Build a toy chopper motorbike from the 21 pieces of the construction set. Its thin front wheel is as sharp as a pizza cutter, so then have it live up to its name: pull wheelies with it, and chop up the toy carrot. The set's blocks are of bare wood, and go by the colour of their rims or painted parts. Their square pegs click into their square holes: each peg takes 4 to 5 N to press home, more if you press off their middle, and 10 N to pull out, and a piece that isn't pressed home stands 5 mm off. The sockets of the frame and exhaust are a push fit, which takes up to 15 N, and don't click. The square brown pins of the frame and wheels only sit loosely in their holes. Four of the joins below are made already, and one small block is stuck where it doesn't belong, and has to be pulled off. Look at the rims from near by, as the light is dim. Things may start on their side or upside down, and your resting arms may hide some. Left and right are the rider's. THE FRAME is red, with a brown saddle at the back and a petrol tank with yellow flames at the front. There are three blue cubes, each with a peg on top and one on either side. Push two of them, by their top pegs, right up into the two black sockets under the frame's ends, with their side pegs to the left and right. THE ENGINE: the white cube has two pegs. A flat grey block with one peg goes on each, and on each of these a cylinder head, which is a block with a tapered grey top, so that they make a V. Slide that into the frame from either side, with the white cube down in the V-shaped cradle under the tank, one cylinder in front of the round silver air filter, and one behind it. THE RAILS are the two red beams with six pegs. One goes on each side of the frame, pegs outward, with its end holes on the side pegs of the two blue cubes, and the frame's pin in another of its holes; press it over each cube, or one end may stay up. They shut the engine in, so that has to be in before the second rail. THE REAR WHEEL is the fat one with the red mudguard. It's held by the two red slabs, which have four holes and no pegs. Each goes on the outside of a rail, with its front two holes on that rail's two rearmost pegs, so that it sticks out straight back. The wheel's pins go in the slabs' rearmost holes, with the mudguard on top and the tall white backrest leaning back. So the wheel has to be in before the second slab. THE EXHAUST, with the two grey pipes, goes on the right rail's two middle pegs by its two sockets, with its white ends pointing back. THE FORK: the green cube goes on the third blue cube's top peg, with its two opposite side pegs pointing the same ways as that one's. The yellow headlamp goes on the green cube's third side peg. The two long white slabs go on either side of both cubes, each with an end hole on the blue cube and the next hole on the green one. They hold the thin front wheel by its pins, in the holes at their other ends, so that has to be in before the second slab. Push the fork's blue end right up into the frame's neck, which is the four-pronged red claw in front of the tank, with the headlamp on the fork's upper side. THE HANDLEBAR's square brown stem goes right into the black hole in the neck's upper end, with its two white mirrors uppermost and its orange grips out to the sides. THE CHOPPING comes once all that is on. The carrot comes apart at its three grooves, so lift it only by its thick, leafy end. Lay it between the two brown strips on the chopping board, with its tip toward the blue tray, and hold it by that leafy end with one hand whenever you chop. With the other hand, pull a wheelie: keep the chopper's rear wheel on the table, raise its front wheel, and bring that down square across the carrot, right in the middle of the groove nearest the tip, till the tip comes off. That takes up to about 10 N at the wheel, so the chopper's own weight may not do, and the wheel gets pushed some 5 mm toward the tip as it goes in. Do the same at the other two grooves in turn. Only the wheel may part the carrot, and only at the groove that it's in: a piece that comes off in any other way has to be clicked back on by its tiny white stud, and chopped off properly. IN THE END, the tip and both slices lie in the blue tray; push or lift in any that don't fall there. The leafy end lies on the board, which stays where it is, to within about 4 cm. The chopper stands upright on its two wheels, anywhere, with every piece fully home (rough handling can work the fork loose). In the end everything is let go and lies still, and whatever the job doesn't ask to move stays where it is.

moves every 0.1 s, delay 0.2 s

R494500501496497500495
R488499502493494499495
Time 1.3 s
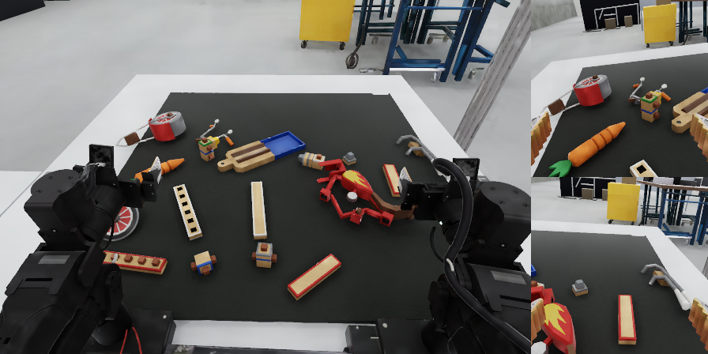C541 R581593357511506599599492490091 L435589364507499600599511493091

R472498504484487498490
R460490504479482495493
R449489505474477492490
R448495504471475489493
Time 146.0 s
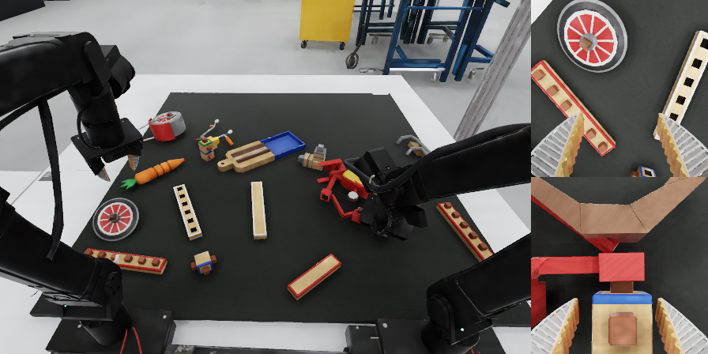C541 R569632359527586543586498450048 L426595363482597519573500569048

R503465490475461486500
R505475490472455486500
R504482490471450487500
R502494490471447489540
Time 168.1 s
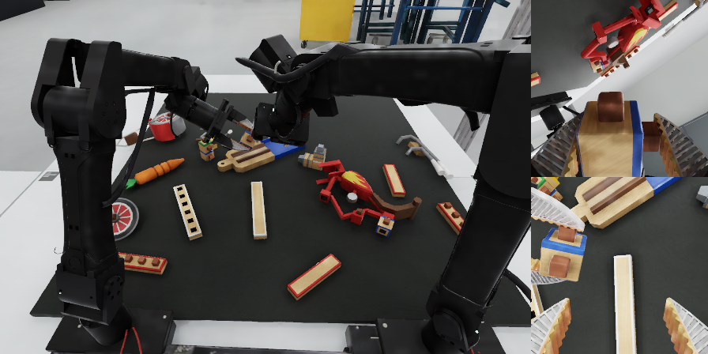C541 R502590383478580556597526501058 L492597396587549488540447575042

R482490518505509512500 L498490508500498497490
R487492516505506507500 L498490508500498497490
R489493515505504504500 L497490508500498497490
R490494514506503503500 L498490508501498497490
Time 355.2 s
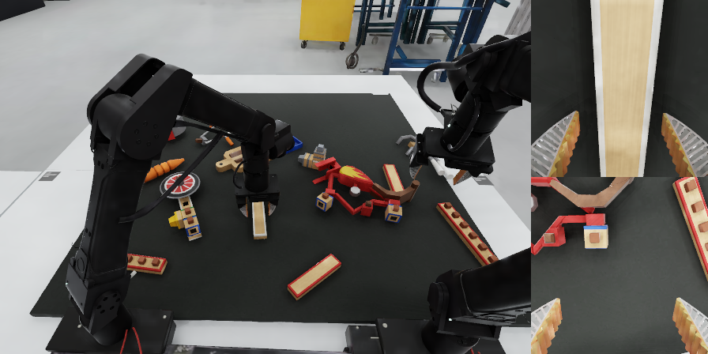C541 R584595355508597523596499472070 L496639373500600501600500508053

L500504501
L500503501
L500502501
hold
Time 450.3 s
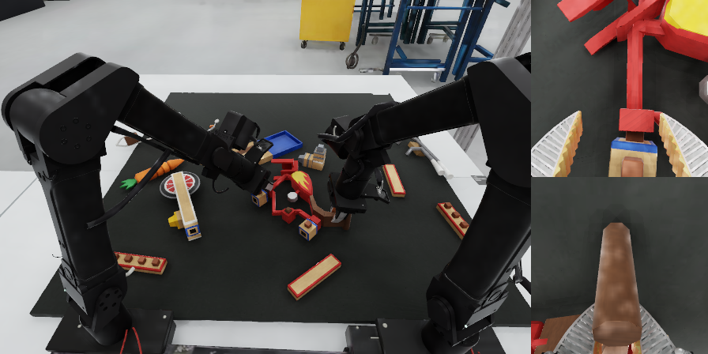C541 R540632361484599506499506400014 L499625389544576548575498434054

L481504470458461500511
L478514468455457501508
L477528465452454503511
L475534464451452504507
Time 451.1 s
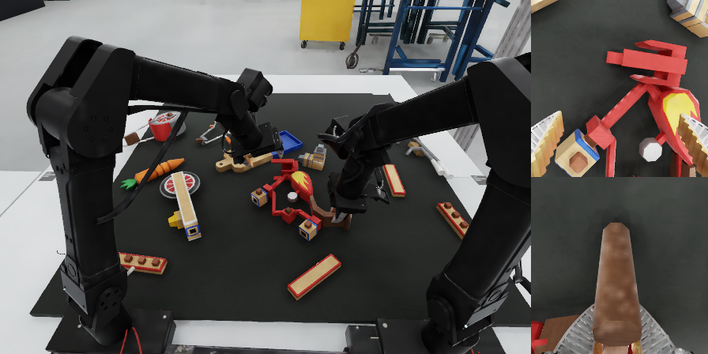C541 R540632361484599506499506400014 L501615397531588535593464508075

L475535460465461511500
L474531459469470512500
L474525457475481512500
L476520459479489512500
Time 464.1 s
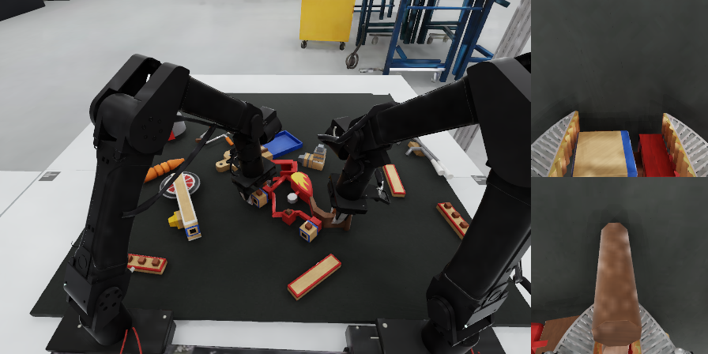C541 R540632361484599505499505400014 L496639389511599509570486570053

L499499501500500501490
L499499501
L499499501
L499498501
L499499501
L499499501
L499499501
L499499501
L499499501500500501460
L499499501
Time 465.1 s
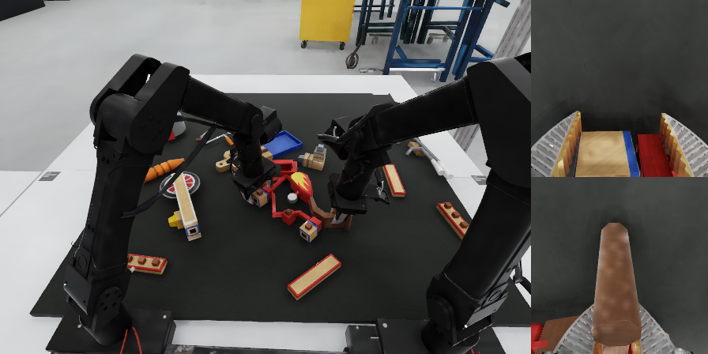C541 R540632361484599505499505400014 L496639389511599509571486569051

L499499500
L498499500
L498499500
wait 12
L499499500500499500514
L499499500500499500507
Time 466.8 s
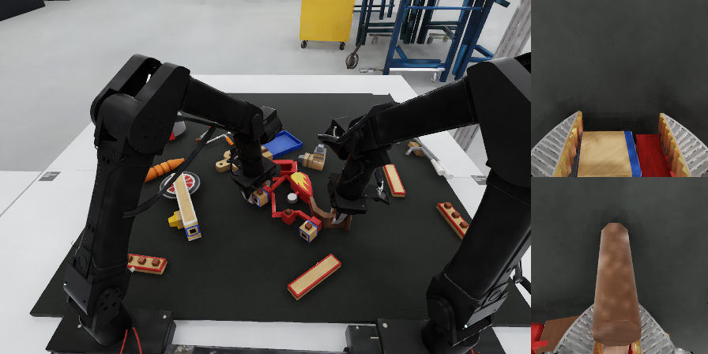C541 R540632361484599505499505400014 L496639389511599509571486569049

L499499500500499500506
L502499500
L503499501
L503499501
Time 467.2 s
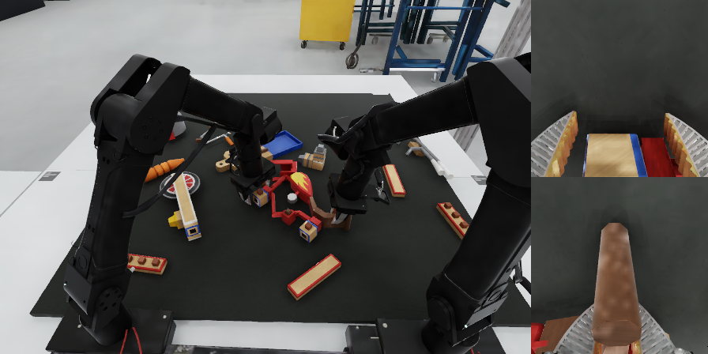C541 R540632361484599505499505400014 L495639389509599509570487570056

L503499501
L503499501500501498460
L503499501500501498460
L502499499500501498460
L503499499500501498460
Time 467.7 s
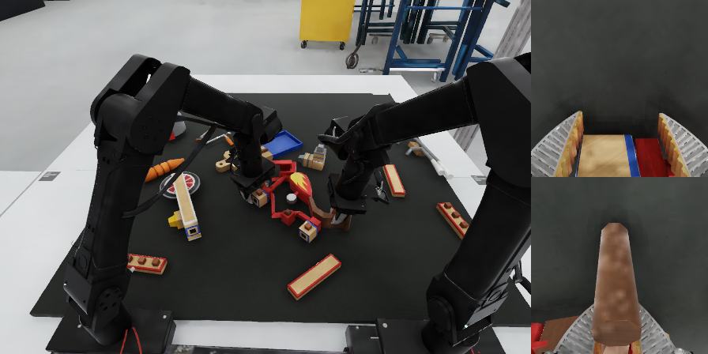C541 R540632361484599505500505400014 L495639389509599510570487570048

L502499499500501498460
L502499499
L502499499
L502499499
L502499499
L502499499
L502499499
L502499499
L502499499
L502499499
L502499499
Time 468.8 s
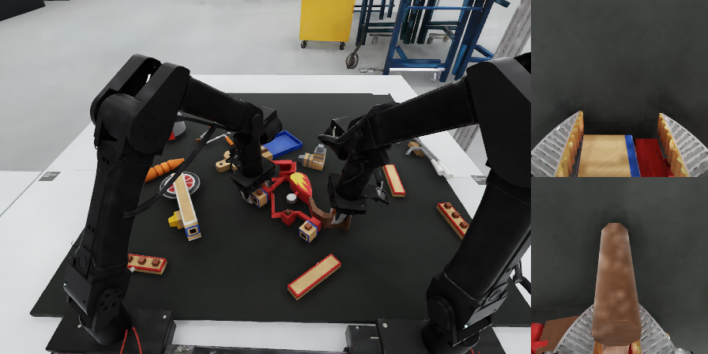C541 R540632361484599505500505400014 L495639389509599510570486570048

hold
hold
L501499500499500499520
L501499500499500499520
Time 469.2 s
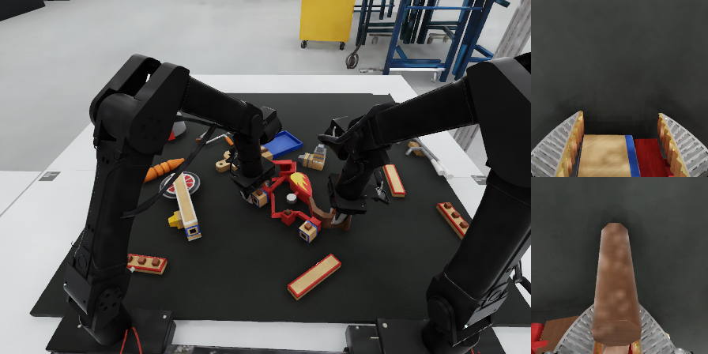C541 R540632361484599505500505400014 L495639389509599510571486569048

L502499499499500499518
hold
hold
hold
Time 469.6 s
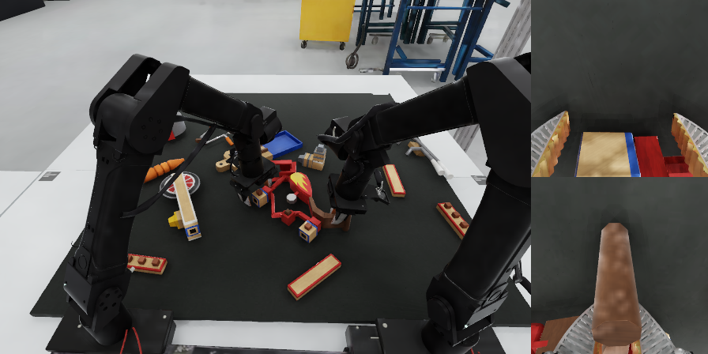C541 R540632361484599505500505400014 L496639389510599510571486569066

L499493499
L499486498
L499477496
L499468495501500501500
L500464497
L502464499
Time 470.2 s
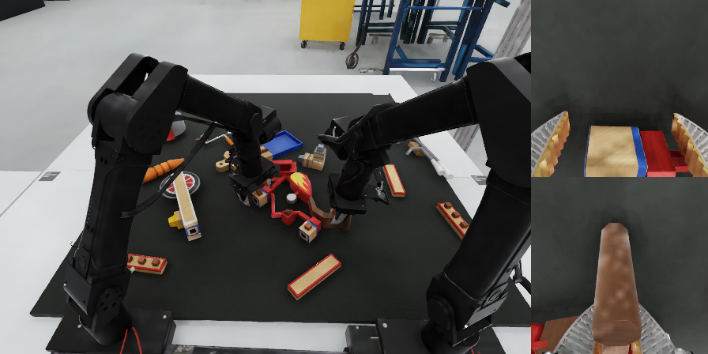C541 R540632361484599505499505400014 L495636387509599508571488570066

L503473501
L503482501
L503488501
L503489502
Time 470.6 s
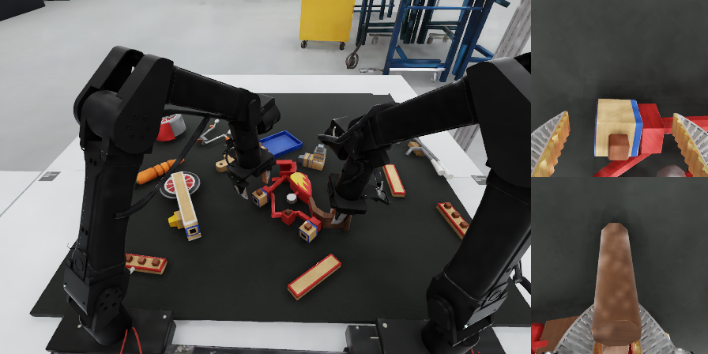C541 R540632361484599505499505400014 L494630387509599509571487570066

L504489504
L504490504
L503491504
L503491504
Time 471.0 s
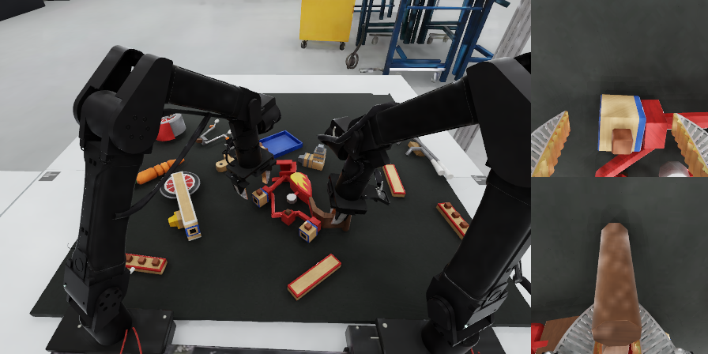C541 R540632361484599505499505400014 L494629386509599508571488569066

L504491504
L503491504
L504491504
L504491504
L503491504
L503491505
L503491505
L503491505
L503491505
L503491505
L503492504
L502495502
L501498500
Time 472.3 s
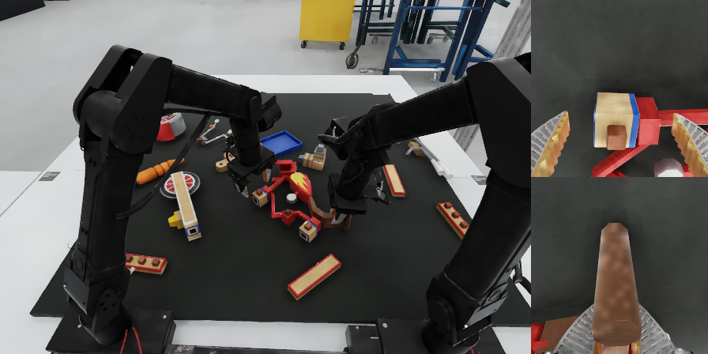C541 R540632361484599505499505400014 L495628387510599509571487569066

hold
hold
hold
L498500501
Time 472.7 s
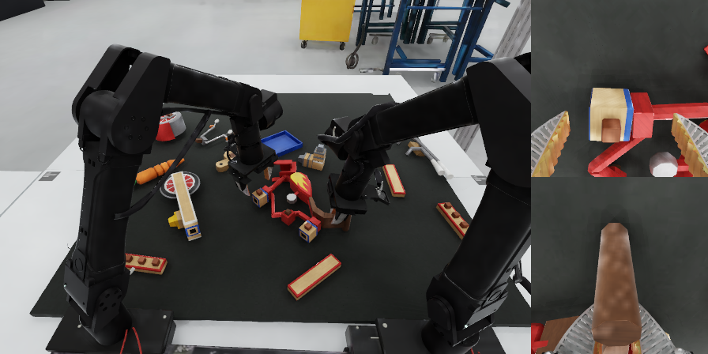C541 R540632361484599505499505400014 L496627387510599510571486569066

L498500501
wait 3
L504501496
L509501491500499501500
L515502486
L516504484499498500500
L512504487
L506509493499497501500
L501512497
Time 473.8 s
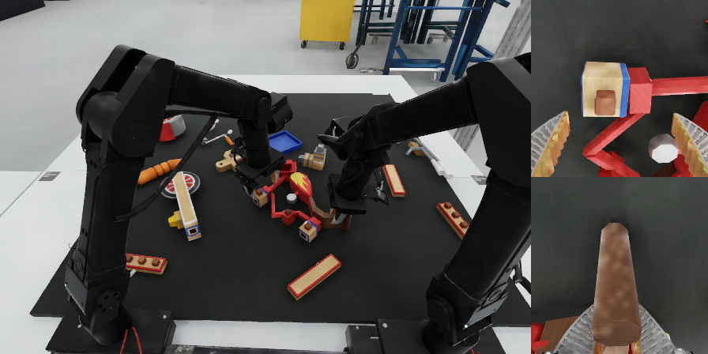C541 R540632361484599505499505400014 L501627382511599509571486569066

L500515499
L499517499
L500520499
L500523500
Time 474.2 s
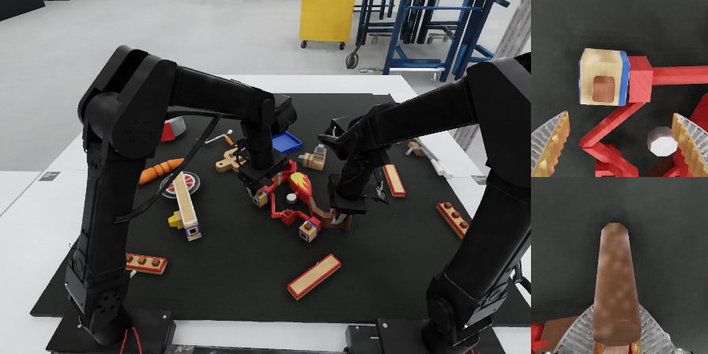C541 R540632361484599505499505400014 L502627382511599509569486570066

L499525499
L499525499
L498525498
L498524498
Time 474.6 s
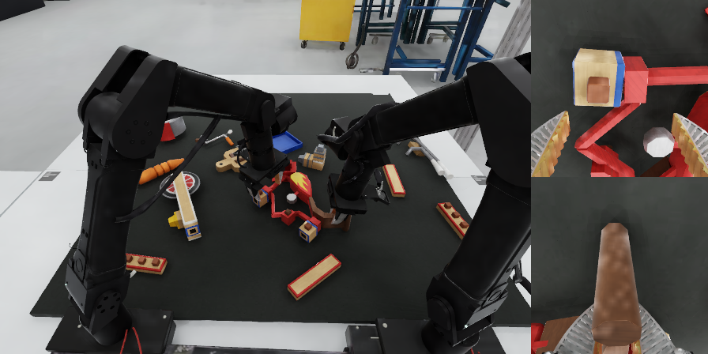C541 R540632361484599505499505400014 L503627382512599511569484570066

L497524497498500503500
L497524497498500503500
L496524497498500503500
L497523497498500503500
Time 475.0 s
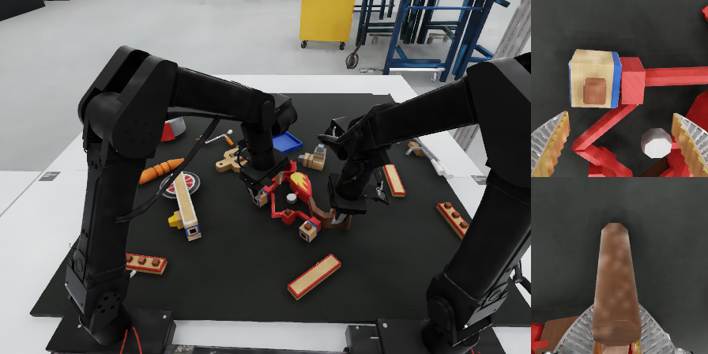C541 R540632361484599505499505400014 L503627383512599511569484570066

L497523497498500503500
L497523497498500503500
L497523497498500503500
L497523496498500503500
L497523496498500503500
L497523496497500503500
L497522497498500503500
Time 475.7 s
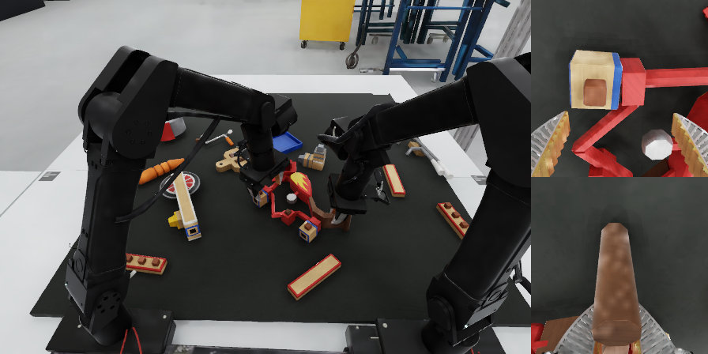C541 R540632361484599505499505400014 L503628382512599511569484570066

L497521497498500502500
L497522497498500502500
L497522497498500503500
L497521498498500502500
L497520498498500502500
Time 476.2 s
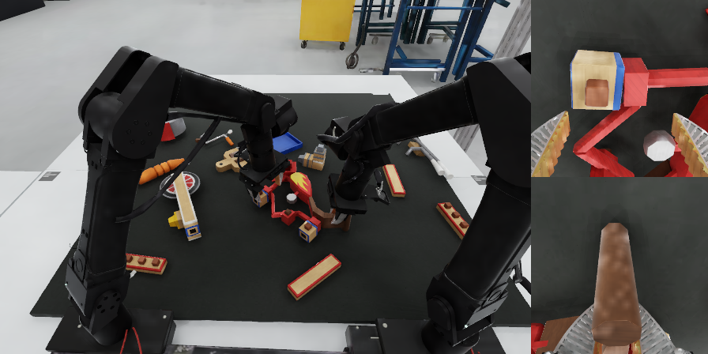C541 R540632361484599505499505400014 L503628382512599511569484570066

L497520498498500502500
L497520497498500502500
L497520498498500502500
L497520498498500502500
L497520498498500502500
L497520498498500502500
L497520498498500502500
L497519498498500503500
L498516498498500502500
L498510499
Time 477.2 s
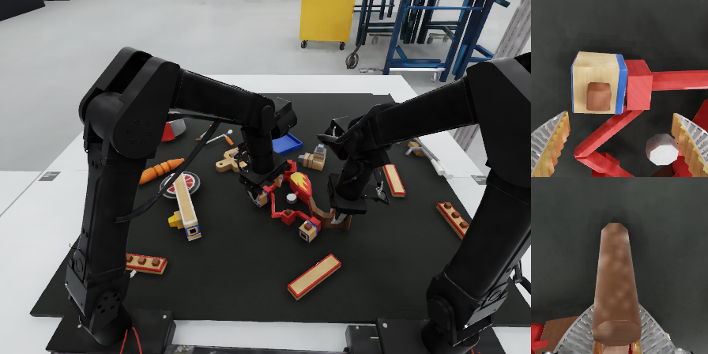C541 R540632361484599505499505400014 L503631382511599511569485570066

L499505499
L499504500
L499504499
L499504499
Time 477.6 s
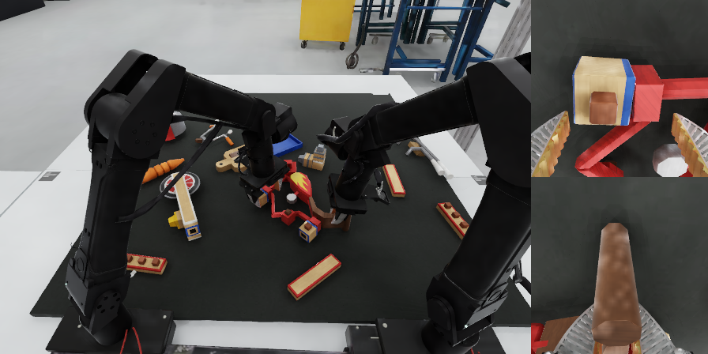C541 R540632361484599505499505400014 L502632382511599510569485571066

L499507499
L499511500
L499514500
L499516500
L499516500
L499512500
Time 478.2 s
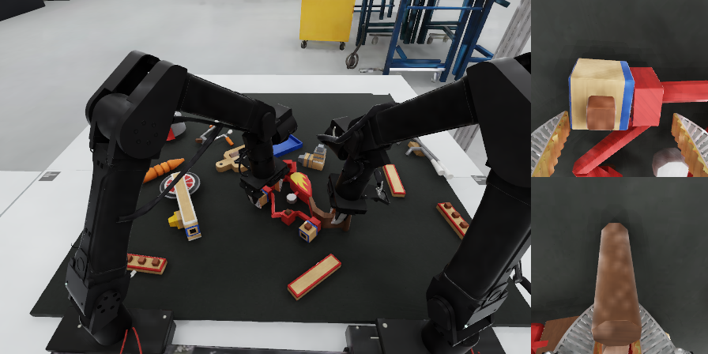C541 R540632361484599505499505400014 L503634382511599510569485571066

L499512500
L499512500
L499512500
L499510500
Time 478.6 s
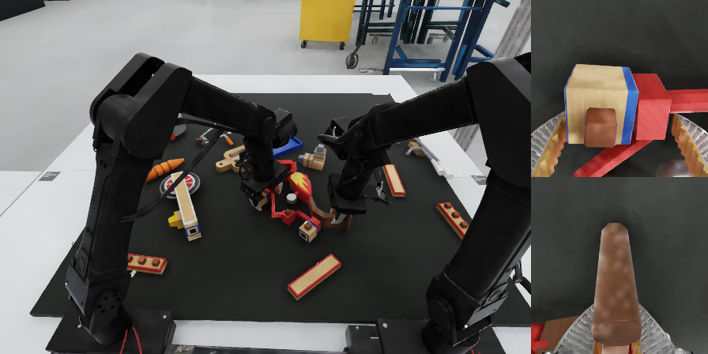C541 R540632361484599505499505400014 L503636382511599510569485570066

L499508500
L498506499
L498506499
L498506499
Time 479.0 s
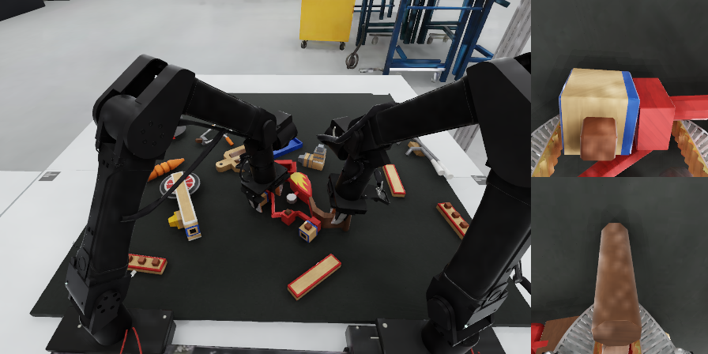C541 R540632361484599505499505400014 L503637382511599511569485570066

L498506499
L498506499
L498506499
L498506499
L498505499
L498503499
hold
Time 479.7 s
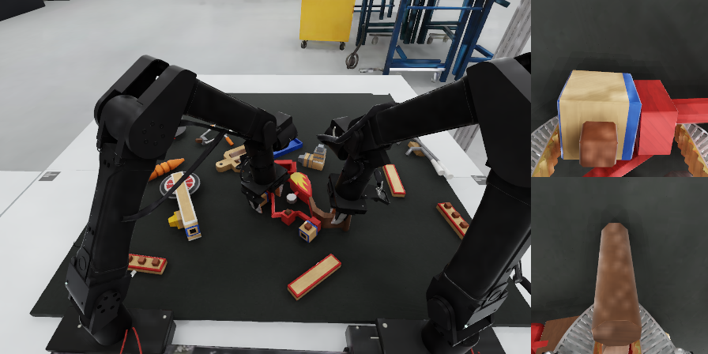C541 R540632361484599505499505400014 L503639382510599510569486571066

hold
hold
L499500500499499500460
L499500500499499500460
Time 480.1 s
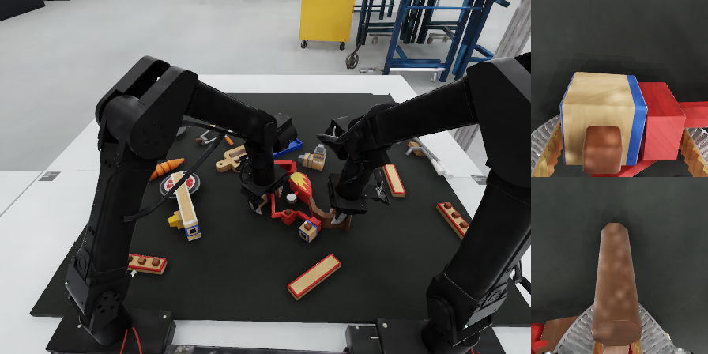C541 R540632361484599505499505400014 L503639382510599510569486571066

L500500500499500500460
L499500498499501500460
L499500498499501500460
L499500498499501500460
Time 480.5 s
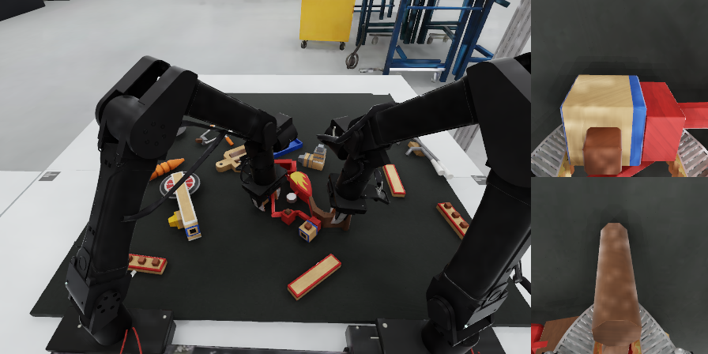C541 R540632361484599505500505400014 L503639382511599510568485572046

L499500498
L499501498
L499501498
L499500498
L499500498
L499500498
L499500498
L499500498
L499501498
L500500498
L500500498
L499501498
R501500499500500500517 L499501498499501501517
R501500499500500500517 L499500498499501501517
R500500499500500500515 L499500498499501500516
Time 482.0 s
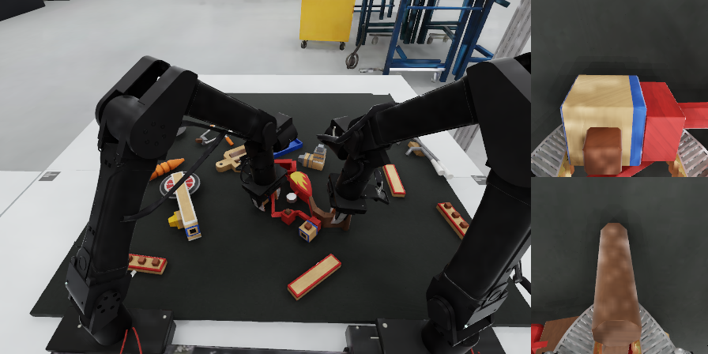C541 R540632361484599505500505400015 L503639382511599510568485572046

hold
hold
hold
R501497499 L500496499
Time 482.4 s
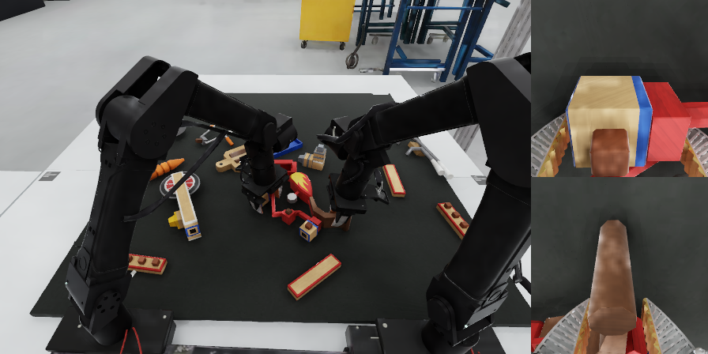C541 R540632361484599505500505400030 L503639382510599510568486572062

R502494499 L500493499
R503483499 L498483498
R504473498500499500500 L497473498500500500500
R503463496502492499500 L488458501500499500500
R503459491504486498500 L481444505502498499500
R501467485506474495500 L462436512503495499500
R498475481507464493500 L446436516503493500500
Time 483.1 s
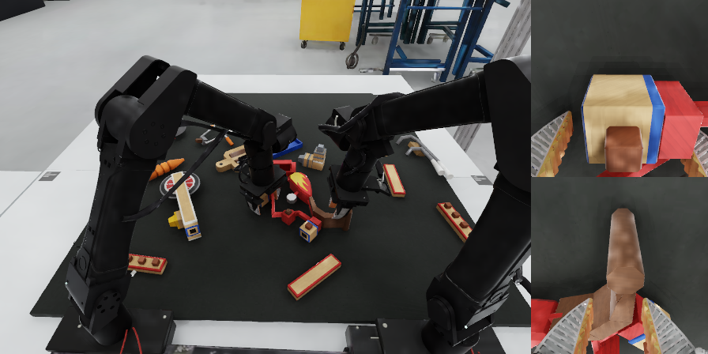C541 R539623362483598509504509401030 L500636381508599507568489572062

R494482479509455491500 L432445514501492501500
R493484481512451490500 L426453509500492502500
R494485483514449489519 L424460499499493503500
R495486483514449488519 L423465491498493503500
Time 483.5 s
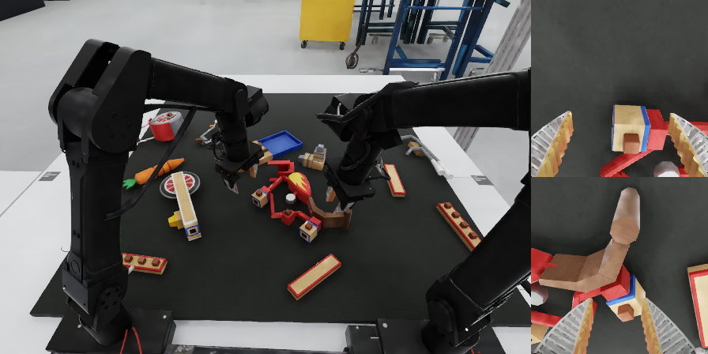C541 R536616357482598511540517410030 L481621389507599511559487579062

R496490482514449487514 L422470482497493503495
R497492482514449486500 L423473478497493503495
R498493482515449485500 L424477471497493503500
R498492482515449485500 L427480466497493502500
